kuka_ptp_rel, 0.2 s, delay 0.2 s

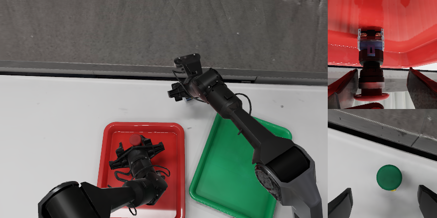R joints 34 127 -113 -12 51 20, 490 -18 108, 48 14 -86, 30 -95 1, 74. L joints -51 105 -41 80 51 37, 320 154 57, 75 30 -60, -37 93 0, 60. Camera 9 36 898, 46 3 -89, 2 -100 -2

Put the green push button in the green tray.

R: PTP_REL {A1 -0.09, A2 1.75, A3 -1.24, A4 -0.19, A5 -0.50, A6 -0.13}
R: GRIP(60.2)
L: PTP_REL {A1 -2.33, A2 -3.23, A3 -0.37, A4 -4.41, A5 2.06, A6 4.15}
L: GRIP(72.4)
